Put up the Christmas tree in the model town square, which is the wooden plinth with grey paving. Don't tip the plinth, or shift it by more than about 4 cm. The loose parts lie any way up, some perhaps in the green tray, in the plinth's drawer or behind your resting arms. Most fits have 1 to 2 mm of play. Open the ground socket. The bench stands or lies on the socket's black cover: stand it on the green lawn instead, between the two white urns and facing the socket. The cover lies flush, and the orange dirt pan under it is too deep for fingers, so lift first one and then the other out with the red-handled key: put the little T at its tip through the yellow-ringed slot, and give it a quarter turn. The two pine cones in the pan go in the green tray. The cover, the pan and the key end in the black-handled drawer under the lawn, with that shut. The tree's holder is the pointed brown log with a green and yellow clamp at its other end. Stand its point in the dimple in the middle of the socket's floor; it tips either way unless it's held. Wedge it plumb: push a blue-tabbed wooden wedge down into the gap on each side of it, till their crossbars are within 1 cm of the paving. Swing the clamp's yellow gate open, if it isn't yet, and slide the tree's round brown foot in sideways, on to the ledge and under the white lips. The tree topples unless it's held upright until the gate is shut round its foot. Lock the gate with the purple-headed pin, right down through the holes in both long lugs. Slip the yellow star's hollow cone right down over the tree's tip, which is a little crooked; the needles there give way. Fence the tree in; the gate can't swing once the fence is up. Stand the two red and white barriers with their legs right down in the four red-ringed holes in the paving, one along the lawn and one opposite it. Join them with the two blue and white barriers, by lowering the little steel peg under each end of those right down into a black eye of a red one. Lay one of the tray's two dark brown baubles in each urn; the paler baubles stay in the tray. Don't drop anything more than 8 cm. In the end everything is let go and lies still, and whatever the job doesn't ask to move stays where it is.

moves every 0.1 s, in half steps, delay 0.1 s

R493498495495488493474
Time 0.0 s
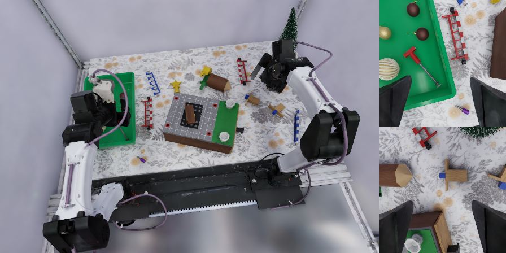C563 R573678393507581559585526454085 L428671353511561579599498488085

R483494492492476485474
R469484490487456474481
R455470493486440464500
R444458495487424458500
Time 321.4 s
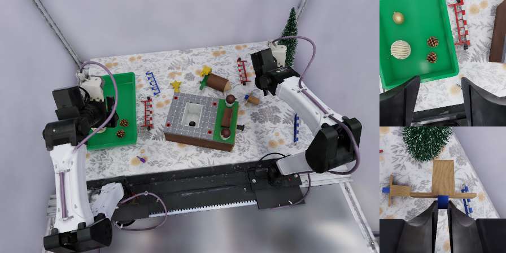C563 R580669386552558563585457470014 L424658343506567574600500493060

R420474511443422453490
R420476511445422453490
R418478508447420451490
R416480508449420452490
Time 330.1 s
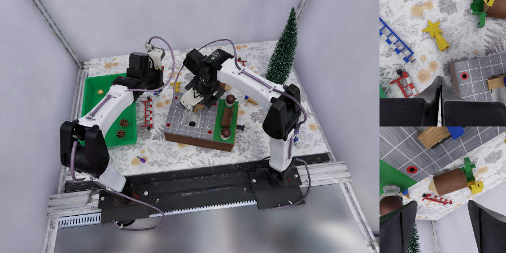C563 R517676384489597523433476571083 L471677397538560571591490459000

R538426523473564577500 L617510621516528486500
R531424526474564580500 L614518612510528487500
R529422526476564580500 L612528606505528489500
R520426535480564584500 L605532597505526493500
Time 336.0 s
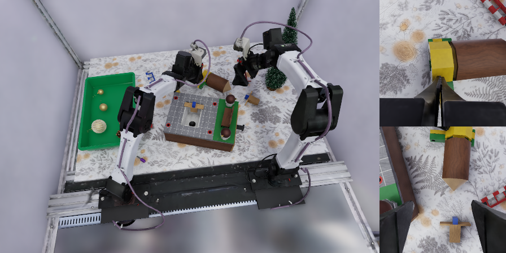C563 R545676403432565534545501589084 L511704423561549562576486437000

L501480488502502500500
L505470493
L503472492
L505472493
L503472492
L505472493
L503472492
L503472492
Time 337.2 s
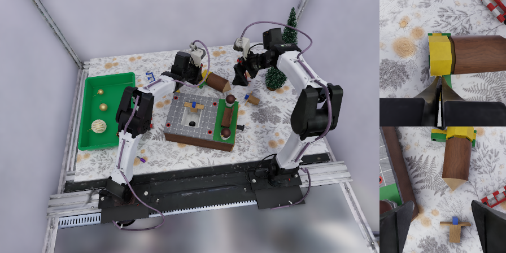C563 R545676403432565534545501589084 L510701422561549563576486437000

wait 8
R493516511495504491500 L496492498
R485534524490510485500 L493482493498500502500
R473566541481516472500 L486462484
R462594546472518462500 L481444476
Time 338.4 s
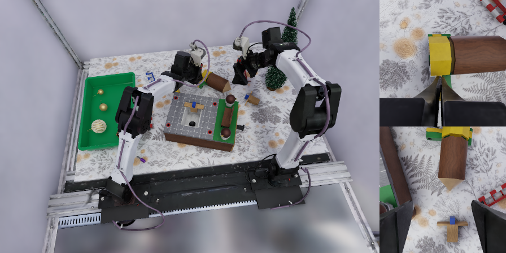C563 R545679407436569535548501588084 L510701422560550562576486437000

R450602550470518460500 L462414467491496489500
R450602550472518460500 L446396461487490476500
R461578544485514472500 L423396467473482457500
R467556538496512483500 L408404475463474441500
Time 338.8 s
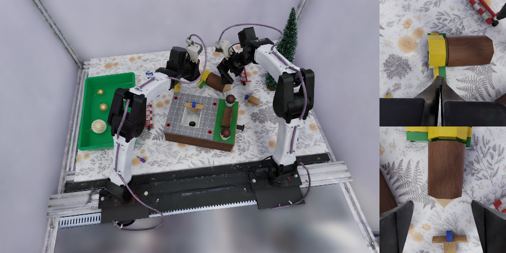C563 R535695417451582528552502585084 L504687417561547563577480440000

R484530514499508492500 L402418476454472432540
R493508505500504496500 L407430473450472428540
R494496503 L423436469452476430540
R492494501 L437432470459480435540
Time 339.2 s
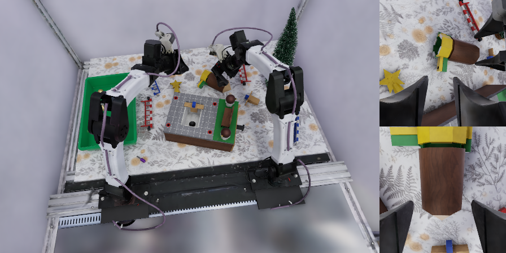C563 R534700418454584527555502584084 L485676415562542566576447462041

R492494501 L455438475468484446540
R492494501 L466450478473488455531
R492494501 L484468484481494470508
R492494501 L497484490488500480500
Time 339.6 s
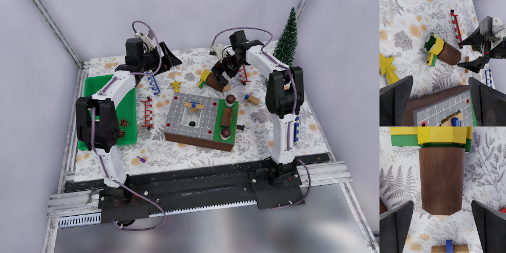C563 R534700418454584528555502584084 L478668413564537568566428477084

R492494501 L503494492491502487500
R492496501 L505496493495504491500
R496496500 L503498494497502492500
L502498496497502494500
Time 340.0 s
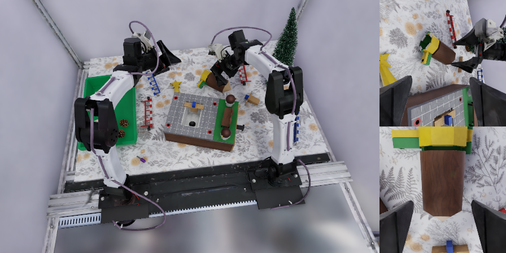C563 R533699418454584528554501584084 L478667413565536567563426479084

hold
L498496500
L498496502
L498496502
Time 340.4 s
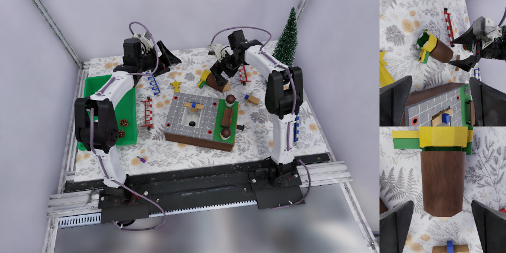C563 R533699418455585528555501584084 L478667412567536566561424479084

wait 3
R491522505495502495500
R483544508489504491500
R469558525493504493500
R460574530496502496500
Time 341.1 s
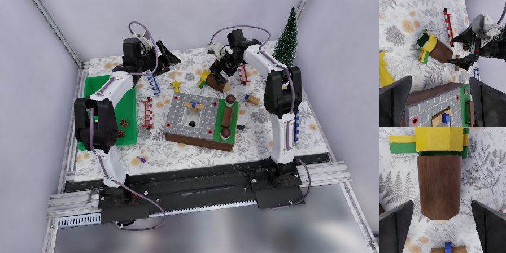C563 R531701421456585530556500583084 L478667412567535566561424479084

R468572516495502495500
R474554517
R485530510500500500500
R492514503498500500500
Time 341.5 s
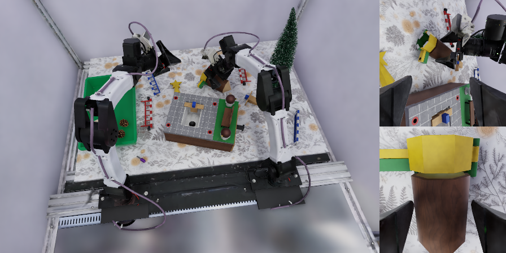C563 R527711422458587527556502583084 L478667412567535566561424479084

R494508499
R496510498
R496510496
R497514494
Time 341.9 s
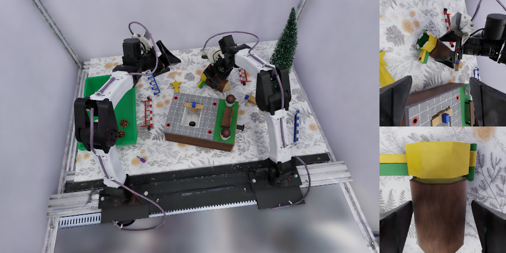C563 R527710423457586528556501583084 L478667412567535566561424479084

R497514494
R497514494
R497514494
R497512494
R499506494
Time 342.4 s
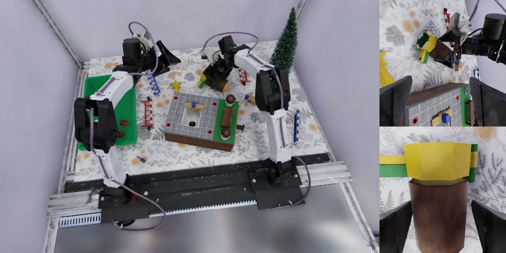C563 R526712423458587527556502583084 L478667412567535566561424479084

R498500496
hold
hold
hold
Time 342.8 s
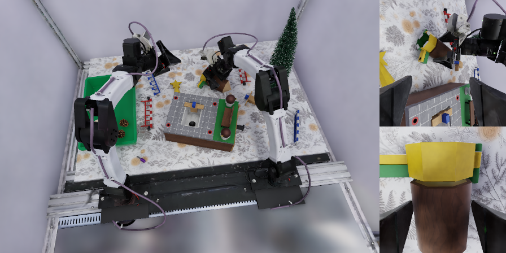C563 R526712423458587526556502583084 L478667412567535566561424479084

hold
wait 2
R500498500500500500460 L514500516502500500500
R500498500500500500460 L528502532504498498500
R502484498498500500460 L545514548
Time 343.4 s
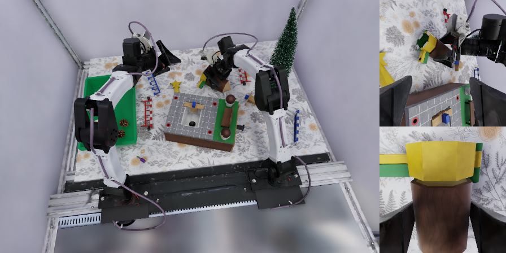C563 R526712422458587525556503583067 L478664413566534567561424477084

R503470494498500498460 L557544559
R502440496498500500460 L560578553488500501500
R500410500502500500460 L551592542482500502500
R467386526523488525490 L529576528482498502500
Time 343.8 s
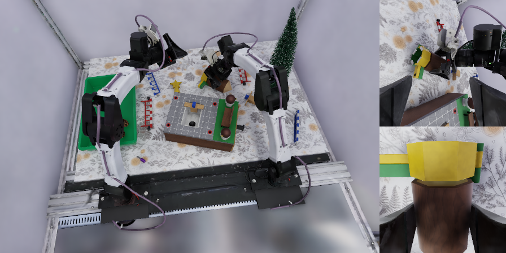C563 R527708421459589522556505583067 L487666420568531567561425473084

R436376545541476549490 L512554516486496500500
R410386542550462568490 L505542509488496501500
R392370544563454582490 L503542506488496501500
R388350545571452585490 L504542504488498501500
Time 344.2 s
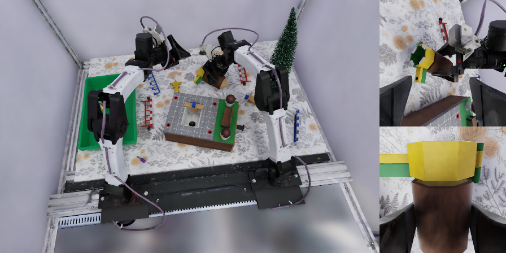C563 R519705423442578523548509587067 L488667422567532567561425474084

R391334550574454587490 L504542504488498499500
R406338543569458577490 L505540505488498499500
R424350531561464566490 L504534502490498501500
R449366520547474548490 L504520500494498501500
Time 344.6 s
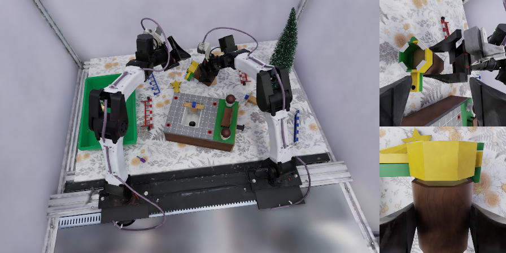C563 R506700427419553525532504595067 L488672423567534566561424478084

R468378514538482535490 L502506498
R481390510531486526490 L500496498
R487402507528490519490 L498494498
R491406507526490517490 L498494498
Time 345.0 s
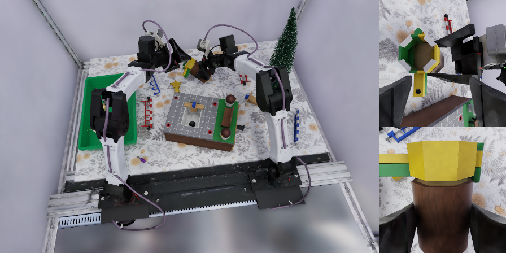C563 R503696428414545524528501596067 L489673423566536566562424479084

R493408507526492517490 L498496500
R493410507524492515490 L498496500
R497418508523494513490 L498496498
R499436510519498510490 L498496500
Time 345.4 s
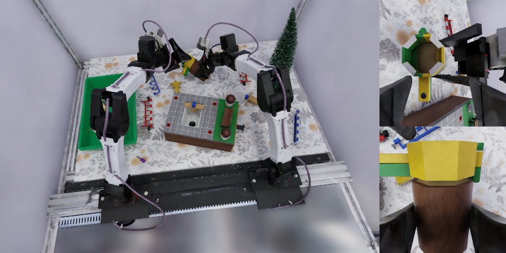C563 R501689427411539523524497597067 L488673423566536566562424479084

R503466510513500506490 L498496498
R505498509 L498496500
R505524505 L498496500
R504532500493504495490 L498496498
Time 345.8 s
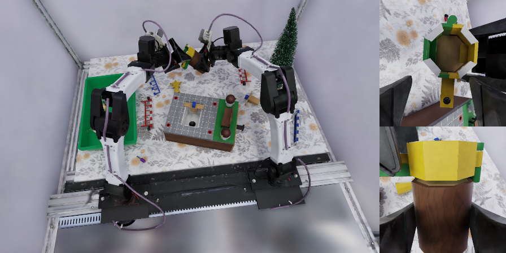C563 R501681429409532526523490597067 L488673422566536566562424479084

R502528500493502495490 L500496500
R502524502495502495490 L500496500
R502524502495502495490 L500496500
R502524502495502495490 L500496500
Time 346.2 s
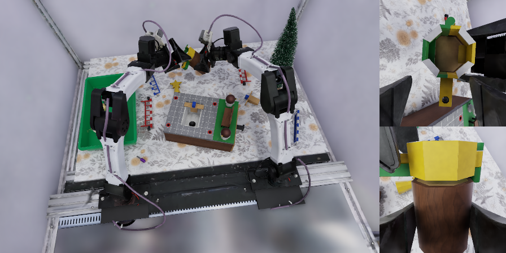C563 R501681429409533525523490597067 L488673422566536566562424479084

R502522502495502495490 L500496500
R502520504496502498490 L500496500
R500516504 L500496500
R500510504 L500496500
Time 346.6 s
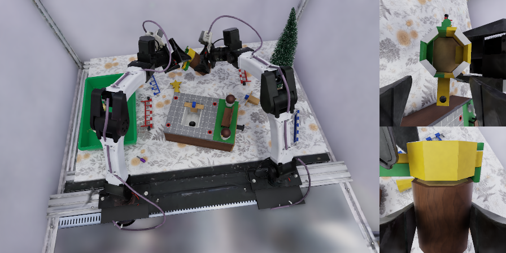C563 R502684428410535525524492597067 L488673422566536566562424479084

R500504504
R498496502 L500496500
R498494502
R498494502 L500496500
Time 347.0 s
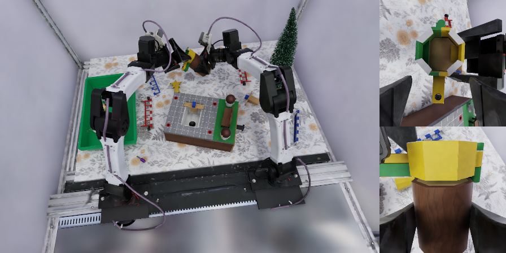C563 R502685429410535525524493597067 L488673422566536566562424479084

R498494502
R498494502 L500496500
R498494502
R498494502
R498494502
R498494502
R498494502 L507508507505500509500
R498496502 L516518514510500517500
R500496500 L527524523506498517500
L539536529501498510500
L540552535495500505500
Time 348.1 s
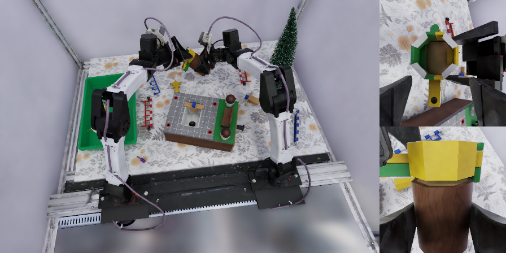C563 R502685429410535526525492597067 L491669424564534569566429474084

L538578539489498505500
R496500496 L538574537492500503500
R495500493 L538562533494502501500
R495500493 L528546521
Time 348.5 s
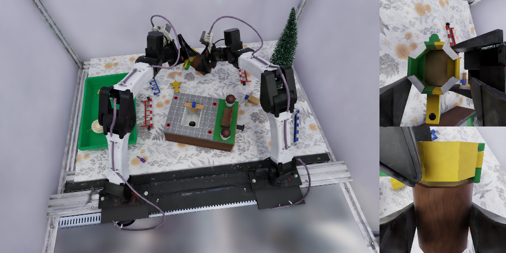C563 R503684430410535528526491596067 L496674430564536569567430474084

R495500493 L518538514
R495500493 L513538506
R495500493 L512540503
R495500493 L512540503
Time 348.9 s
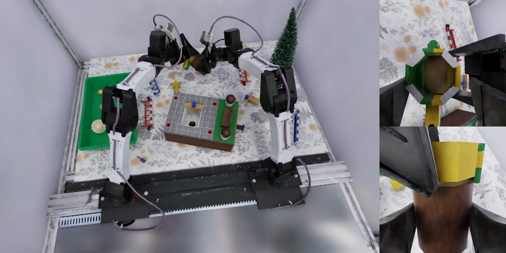C563 R503684430410534527526491596067 L496674431564535569567430474084

R497500494 L512540503
R498500496 L512538503
L508530503
L504512502
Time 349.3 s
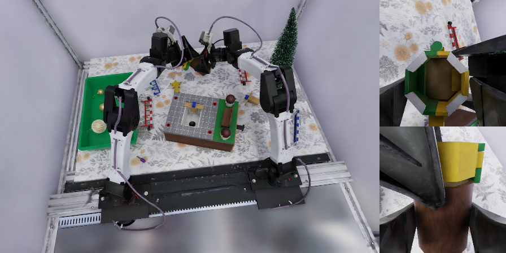C563 R502684429410534526525492597067 L498679431564538567567430476084

L500494502
L500486502
L500488502
L498490500
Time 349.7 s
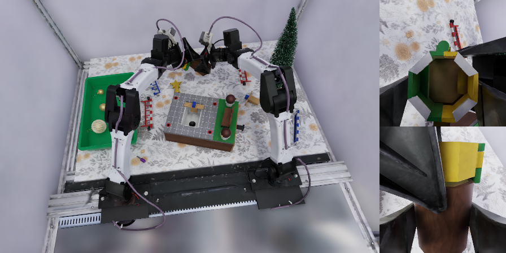C563 R502684429410535526525492597067 L498680431564538567567430476084

L498492500
L498492500
L498494500
L498494500
L500494498
L500494498
L500494498502500500460
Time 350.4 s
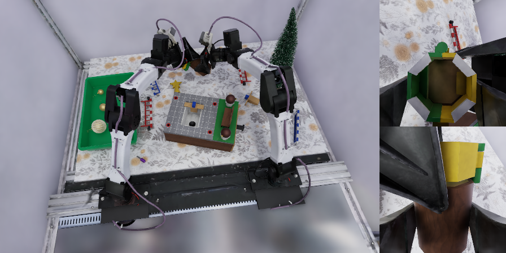C563 R502684429410535526525492597067 L498680431564537567567430476084

L500494498502500500460
L500496498502500500460
L496500500500498502460
L496500502500498502460
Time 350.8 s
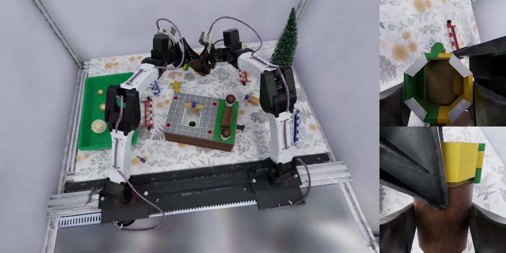C563 R502685429410535526524492597067 L499679431565537567566429475067

L496500502500498502460
hold
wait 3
R500498502500502500518
R500498502500502500518
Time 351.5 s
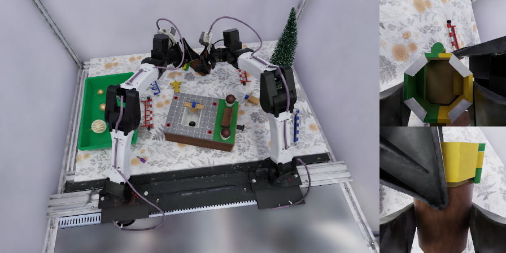C563 R502685429410535526524492597067 L499679431565537567566429475067

R500498502500502500517
L502490500
R502506496 L508480503509504495490
R502506496 L507476505509504493490
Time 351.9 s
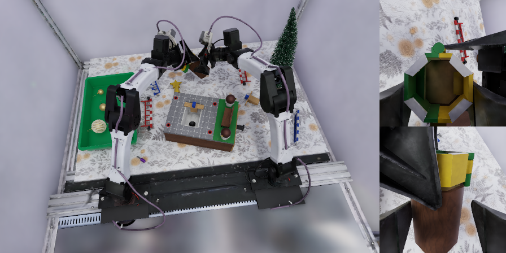C563 R502684430409533526525491596084 L498682431562541566569431479066

R502506496 L508478503509504495490
R519502494 L508478503509504495490
R535498490496500498500 L508482501507504495490
R558492483 L506486499504504496490
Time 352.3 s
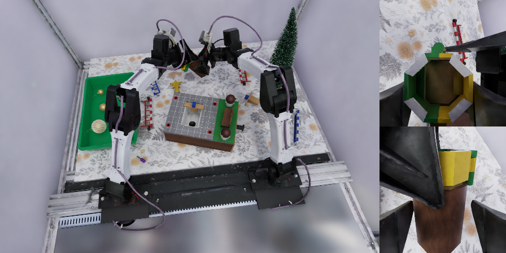C563 R502682429409533527525491596084 L498680431563539568568431477066

R577492475494498497500 L504490498
R582468469489500491500 L502496496
R575440465484500486500
R593448445474504463500
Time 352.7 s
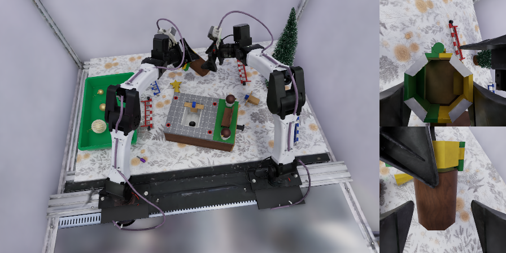C563 R514675428411535529528492596084 L499679431564537567567430475066

R619456430467510442500
R654502407459516421500 L498488480505510505490
R682550391449520407500 L499480460511520509490
R685600387443520407468 L501460420522540519490
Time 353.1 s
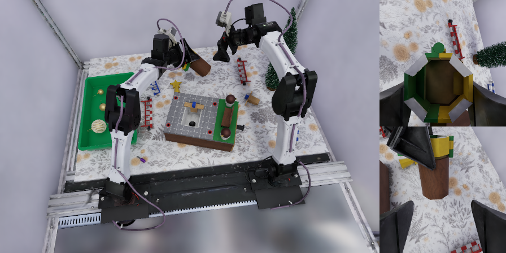C563 R529661422425557533533490594084 L499680430566538565567431473066

R678620394444518409468 L505432388533556526490
R666632405450516415477 L504408364543570531490
R657630414457514420500 L501398351546576534490
R650634423461514425500 L496408344548580536490
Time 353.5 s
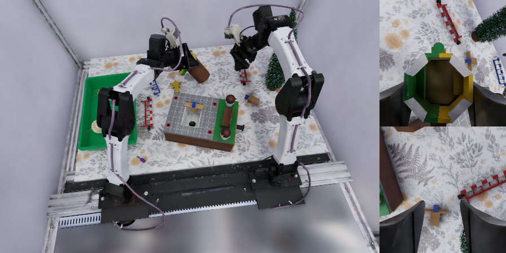C563 R551675411455586524541496591052 L499669415577536553563446445066

R644630437468512428500 L495432338542580539490
R629622445471512436500 L498458333537582543490
R617614447472512444500 L498472329533582544490
R585596462481508459500 L498480331535584544490
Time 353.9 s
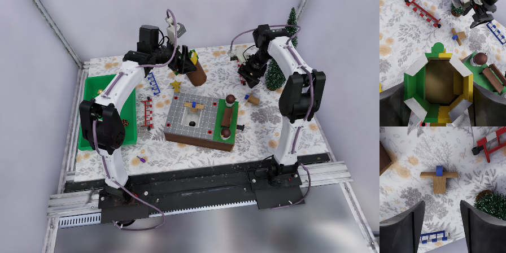C563 R568692401484598512546497589052 L498655394586539533545474415066

R558584473485504472500 L496478330539584541490
R535560476486500482500 L490504330544584539490
R521540476487498490500 L484534327544586539490
R517528478487498492500 L485570341534578536490
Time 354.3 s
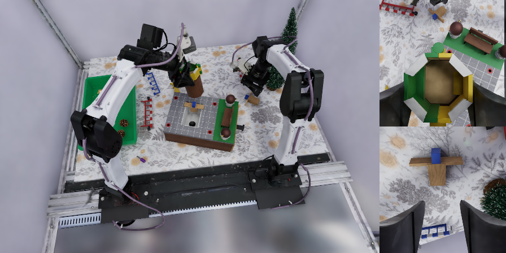C563 R573699399493599509548495588052 L499649373586550514513505401066

R515528476487498494500 L485604353522568535490
R515528476485498494500 L489612408509546525490
R515528476485498494500 L491606459504528517490
R515526476485498494500 L489576489499512512490
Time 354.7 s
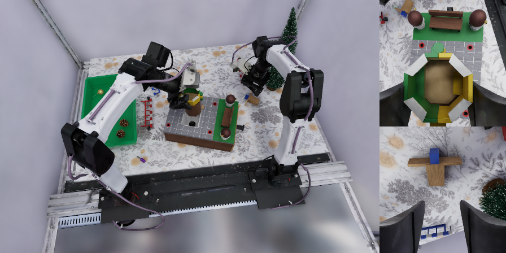C563 R573699399493599509548495588052 L499660356581558496484516403066

R513526475485498494500 L487550494497506510490
R513526475487498494500 L487532494493502509490
R511526477487498494500 L487530490491502509490
R508520483490498497500 L485530490491502511490
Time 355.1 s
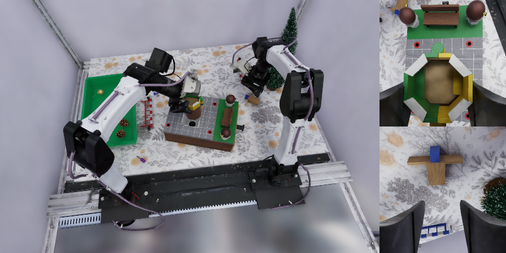C563 R574701398495600507548496588052 L499663357581558496482519404066

R503514492492498499500 L485530490489500511490
R500510496 L485530488489500511490
R500508498 L485530488489500511490
L485530488489500509490
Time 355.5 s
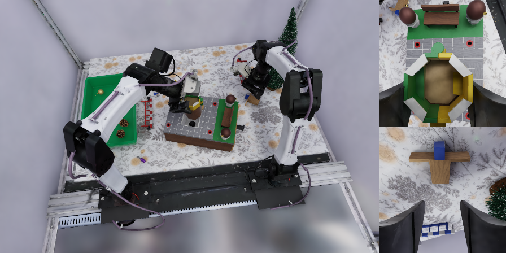C563 R575703396496600503547499588052 L499663357581559496482520404066

R498496504 L487528488489500509490
R497494506 L491524491489500507490
R497494506 L493520493491500505490
R497494506 L498516498494500503490
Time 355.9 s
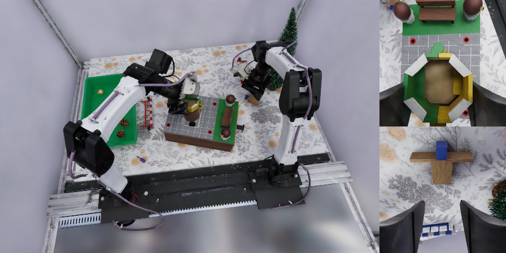C563 R575703396496600502547500588052 L497665355579561494481516403066

R497494506 L500512500
R497494506 L502506500
R497494506
R498494504
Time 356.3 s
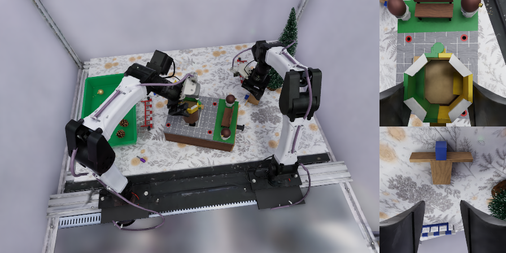C563 R575703396496600503547499588052 L497667355578562493481514403066

R498496502
hold
hold
L505504509505500495490
L510510517509502491490
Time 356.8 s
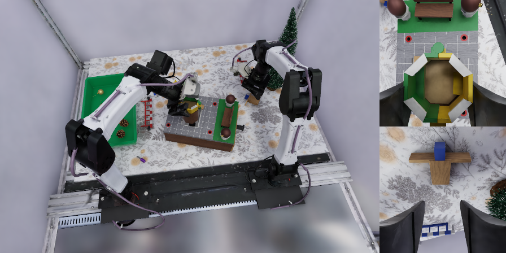C563 R575703397496600503547499588052 L497667355578562493481514403066

L510518519509500493490
L508516521509500493490
L509520523511500493490
L510528521509502493490
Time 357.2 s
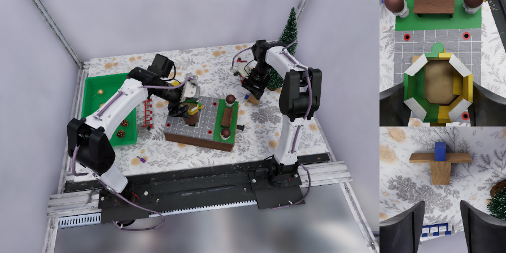C563 R575703397495600503547499588052 L497672356579561494481515403066

L510536521509502493490
L510542519507502495490
L510544519507502495490
L510542519507502495490
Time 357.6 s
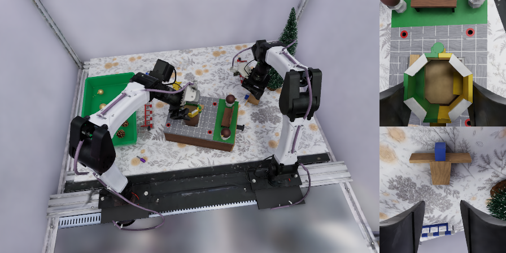C563 R575703397495600503547499588052 L498679357579561494481515403066

L508536519507502495490
L508534517507502495490
L508522517507502495490
L508516515507502495490
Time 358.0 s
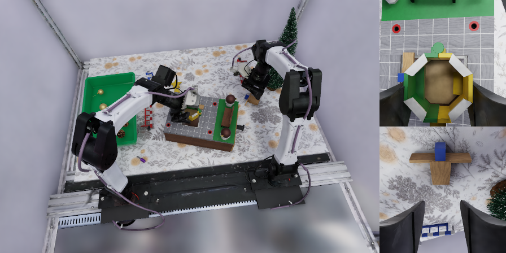C563 R575703397495600503547499588052 L498686358579561494481514403066

L506508515507502495490
L507508513507502495490
L504506502513500493490
L503504490519500494490
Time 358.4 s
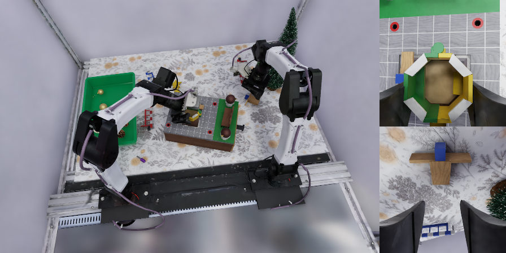C563 R575703397495600503547499588052 L498688359579561494481516403066

L500502486517500496490
L500502486510502499490
L499502494
L500502496
